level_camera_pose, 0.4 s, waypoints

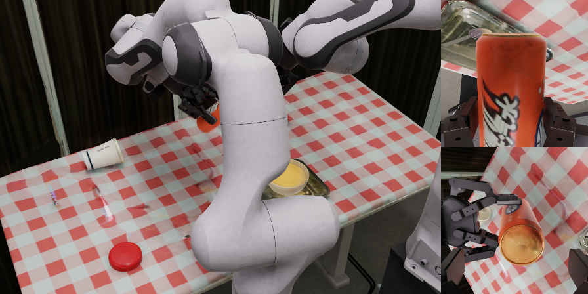R 78 745 1176, -60 77 20, 73 64 -24, 85. L -15 855 1205, 72 66 -22, 33 -6 94, 51. Camera 1059, 0 63 78, 100 0 0
R520686544440577520573564476085 L496714551572566478533494594051

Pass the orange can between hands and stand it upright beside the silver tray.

R519687544439577519573564477085 L497713551573565477530500595011
